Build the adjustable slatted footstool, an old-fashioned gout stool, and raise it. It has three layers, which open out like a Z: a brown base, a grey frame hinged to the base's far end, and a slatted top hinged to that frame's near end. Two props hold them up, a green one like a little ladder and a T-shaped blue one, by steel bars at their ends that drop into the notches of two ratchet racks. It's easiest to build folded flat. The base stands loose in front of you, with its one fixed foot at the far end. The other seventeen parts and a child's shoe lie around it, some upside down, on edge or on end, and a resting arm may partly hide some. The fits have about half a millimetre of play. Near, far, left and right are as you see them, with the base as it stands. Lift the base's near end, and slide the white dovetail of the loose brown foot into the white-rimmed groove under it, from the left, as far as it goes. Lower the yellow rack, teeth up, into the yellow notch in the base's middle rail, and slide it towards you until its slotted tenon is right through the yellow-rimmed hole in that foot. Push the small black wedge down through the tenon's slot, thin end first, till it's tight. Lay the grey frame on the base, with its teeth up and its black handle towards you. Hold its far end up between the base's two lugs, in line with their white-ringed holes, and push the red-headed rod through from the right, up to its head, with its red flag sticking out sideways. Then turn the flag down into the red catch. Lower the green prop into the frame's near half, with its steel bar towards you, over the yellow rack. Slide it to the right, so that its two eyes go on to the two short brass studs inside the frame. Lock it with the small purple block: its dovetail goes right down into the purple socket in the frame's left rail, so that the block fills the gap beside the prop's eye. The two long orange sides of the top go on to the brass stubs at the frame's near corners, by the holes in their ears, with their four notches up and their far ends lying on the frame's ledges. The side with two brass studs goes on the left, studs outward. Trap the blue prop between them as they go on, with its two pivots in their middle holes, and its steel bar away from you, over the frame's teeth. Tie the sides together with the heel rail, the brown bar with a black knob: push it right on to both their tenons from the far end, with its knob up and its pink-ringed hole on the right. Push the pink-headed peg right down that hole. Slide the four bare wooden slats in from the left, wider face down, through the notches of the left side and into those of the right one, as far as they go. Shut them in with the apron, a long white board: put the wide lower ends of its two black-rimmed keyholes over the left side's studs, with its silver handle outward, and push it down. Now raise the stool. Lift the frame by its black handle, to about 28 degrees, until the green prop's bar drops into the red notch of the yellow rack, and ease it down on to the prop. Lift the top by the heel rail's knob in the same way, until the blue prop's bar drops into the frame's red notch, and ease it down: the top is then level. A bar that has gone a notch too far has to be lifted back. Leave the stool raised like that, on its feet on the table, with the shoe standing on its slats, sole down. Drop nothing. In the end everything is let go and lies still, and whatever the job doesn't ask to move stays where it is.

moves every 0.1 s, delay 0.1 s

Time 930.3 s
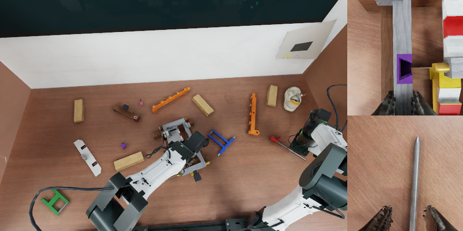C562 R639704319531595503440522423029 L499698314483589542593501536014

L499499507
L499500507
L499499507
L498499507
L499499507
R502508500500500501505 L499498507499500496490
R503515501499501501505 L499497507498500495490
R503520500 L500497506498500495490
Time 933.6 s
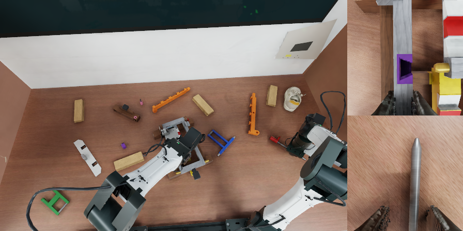C562 R641715319529596501439519423033 L498698316487591540593498536014

hold
hold
hold
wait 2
R500500500500500500467
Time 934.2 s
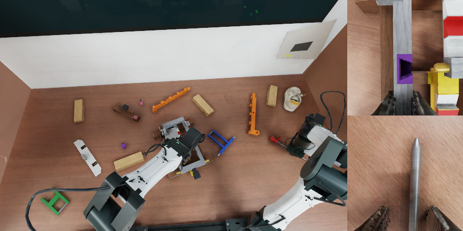C562 R641715319529596501439519423033 L499698316487591540593497536014

R500500500500500500467
R500500500500500500489
R500500500500500500494
R500500500500500500494
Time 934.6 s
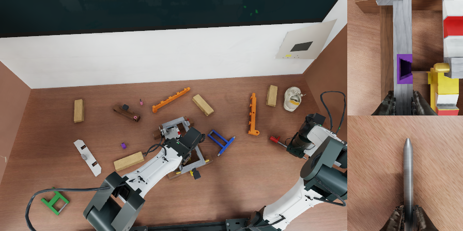C562 R641715319529596501439519423007 L499698316487591540593497536014

R499500500500500500494
hold
R500500499
R500500499
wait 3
R485493506498484501494
R471485513495468502494
R459479519494454502494
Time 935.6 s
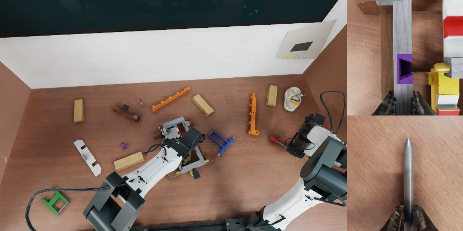C562 R639715318528596501445517418007 L498698316487590540593498536014

R453473528496445502494
R455469532498442501494
R458467531499441499494
R458469530499440498494
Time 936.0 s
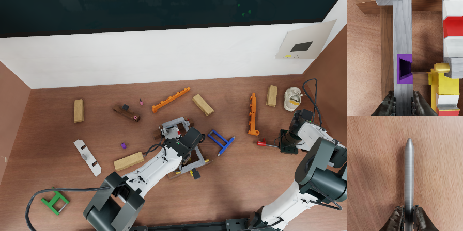C562 R624711324521598507493508401007 L498698316487590540593498536014

R456470529500440498494
R455471529500440497494
R455471529502440497494
R455470530503439496494
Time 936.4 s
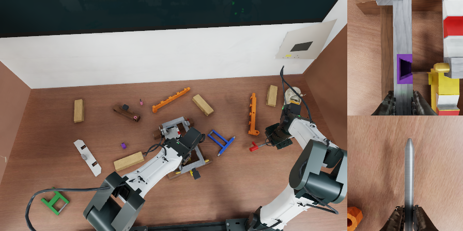C562 R609707330513598512548504413007 L498698316487590540593498536014

R455469531504439496494
R455467533506439495494
R455465537508439495494
R455463538510439495494
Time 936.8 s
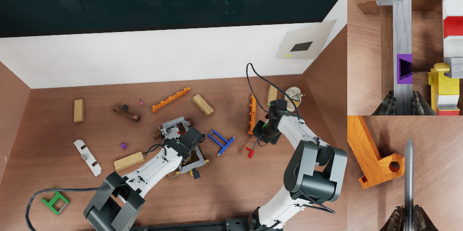C562 R595705334506599515588502453007 L498698316487590540593498536014

R454464538511440496494
R453466536512440496494
R452468535512440495494
R451471534512439495494
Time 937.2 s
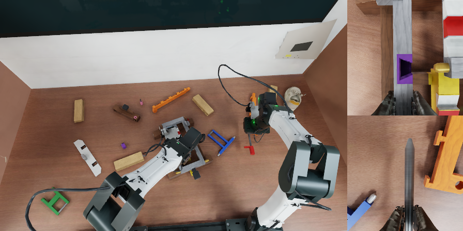C562 R582700341497598521600501508007 L498698316487590540593498536014

R450473533512439495494
R450478532512439495494
R449483530512440495494
R448484529513440495494
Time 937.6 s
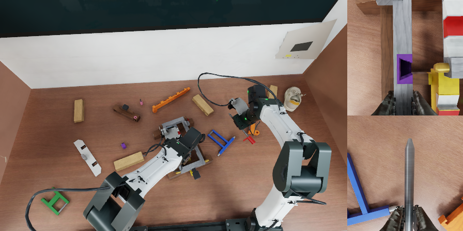C562 R569696348488596525579494561007 L498698316487590540593498536014

R447483529514440495494
R447482528515440496494
R446483528516440496494
R446485527518440497494
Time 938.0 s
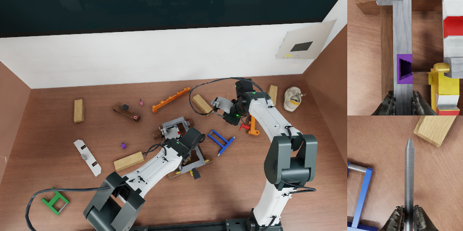C562 R556694354479595524534484593007 L498698316487590540593498536014

R445486527519440497494
R446497521517446498494
R447506517516453499494
R451506507512468500494
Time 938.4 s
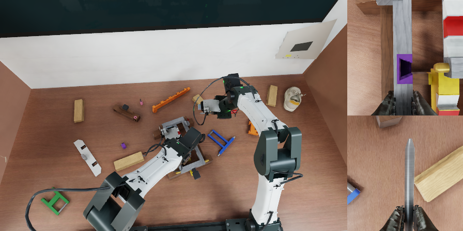C562 R542697360469593522484472595007 L498698316487590540593498536014

R454499502509480502494
R467491500506488503494
R479492499503493503494
R487492501503495502494
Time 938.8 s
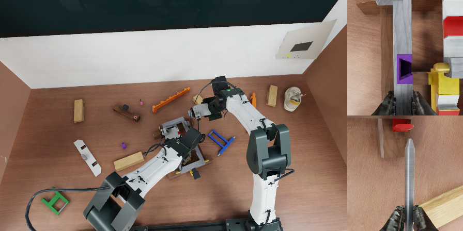C562 R533699360466592522471468590007 L498698316487590540593498536014

R490492501503496502494
R490492501503496502494
R490492501503496502494
R490492502503496502494
R492492501502497502494
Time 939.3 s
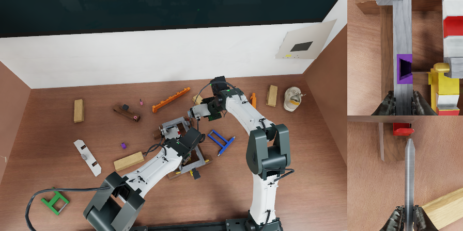C562 R532698359466591522469467589007 L498698316487590540593498536014

R495493502502498502494
R498493503
R499494503
R500494503
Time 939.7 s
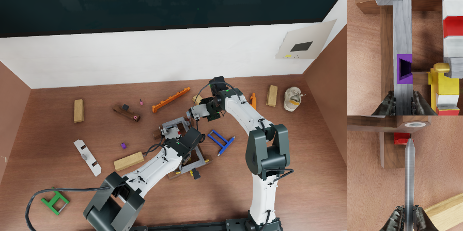C562 R531698359464591521468466588007 L498698316487590540593498536014

R500494503
R500494503
R500494503
R500495503
R500496502
R501497501
R501497501
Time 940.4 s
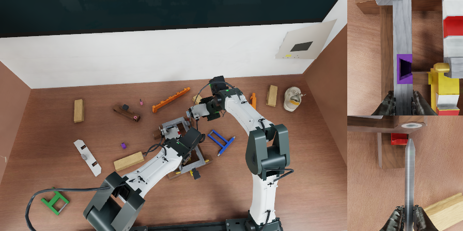C562 R531697360463590522468465588007 L498698316487591540593498536014

R501497501
R501497501
R501497501
R501498500
R500498500
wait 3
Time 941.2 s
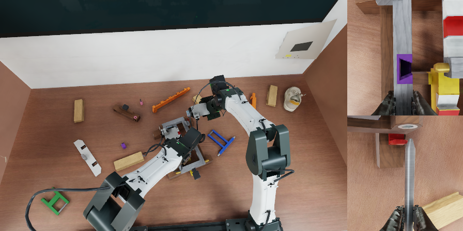C562 R531696360463590523468464588007 L498698316487591540593498536014

hold
R497501498
R494501497
R492502497
R490502495499499500494
R489503494
R489503494
R492503495
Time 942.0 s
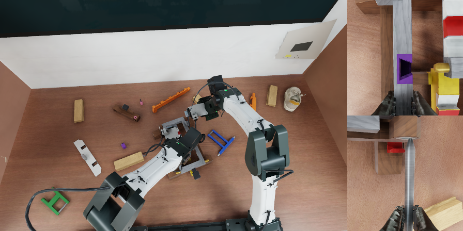C562 R529696360463590523466464587007 L498698316487591540593498536014

R492503495
R492503495
R492503495
R493503495
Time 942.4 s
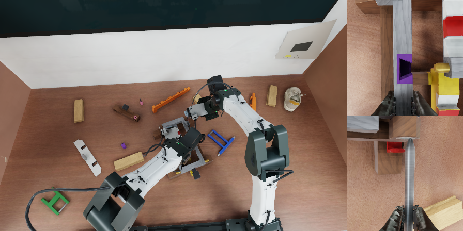C562 R529696360464590524467464587007 L498698316487591540593498536014

R493503495
R493503495498499501494
R493503495498498502494
R493503495498498502494
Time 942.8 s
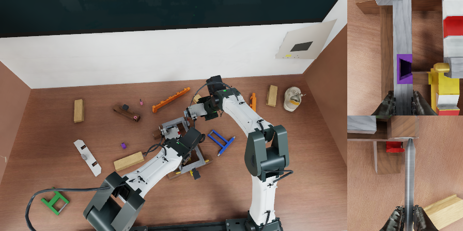C562 R528696360465591524468465588007 L498698316487591540593498536014

R494503495498498502494
R499502496498498501494
R503502497499498500494
R505501497
R505501497
R504501497
R502501496
R499501495
R498502495
R496501494
R493502494
R493502494498498500494
R493502494498498501494
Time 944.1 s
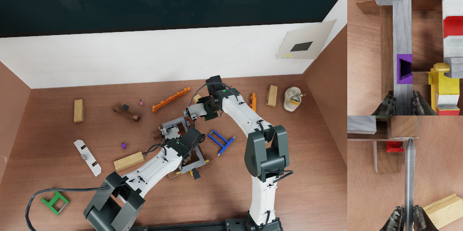C562 R528696360466591525468464588007 L498698316487591540593498536014

R493502494498497501494
R493502494498497501494
R493502494498497501494
R493502494498497501494
R493502494498497502494
R493502494498497502494
R493502494498497502494
R496502495498497501494
R499502495498498500494
R502502497
R505502497
R507502498499498499494
R509502499
R509502498
R508502498
R509502498
R509502498
R508502498
R508502498
R508501499
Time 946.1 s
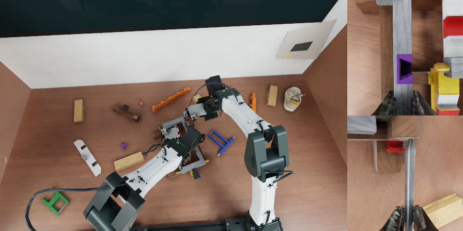C562 R528696360467591525467464587007 L498698316487591540593498536014

R507501500
R508501502
R507501504
R506501503
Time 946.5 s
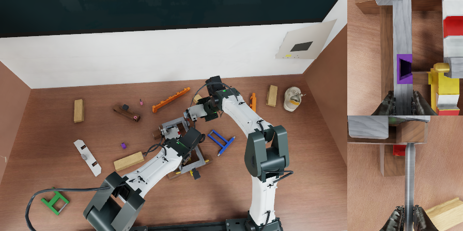C562 R528696358465591522465466587007 L498698316487591540593498536014

R506501503
R506501503
R505501503
R504501502
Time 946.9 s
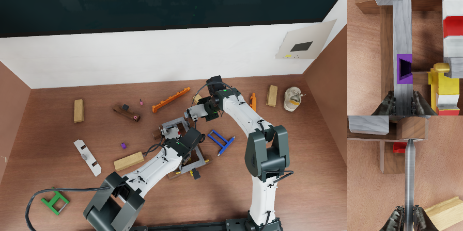C562 R529696359465591522465465587007 L498698316487591540593498536014

R502501502
R502501501
R502501501
R502501501
hold
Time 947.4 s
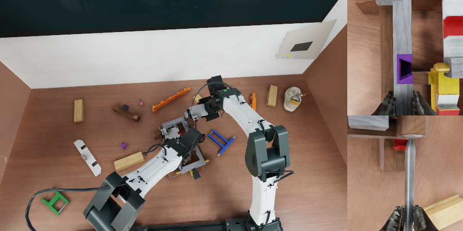C562 R530696359466591523465466587007 L498698316487591540593498536014

hold
hold
hold
hold
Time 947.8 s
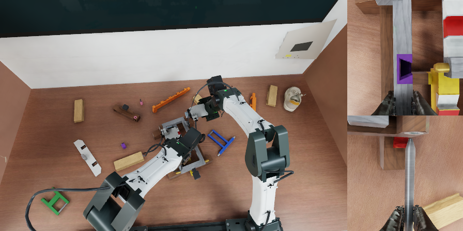C562 R530696359467592523465466587007 L498698316487591540593498536014

R499500501
hold
R496500500
R493500499
R492500499
R491500498
R488500497
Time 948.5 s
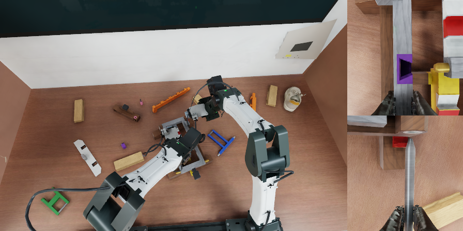C562 R530696359467592523467466588007 L498698316487591540593498536014

R487500496
R489501496
R492501497
R494501497
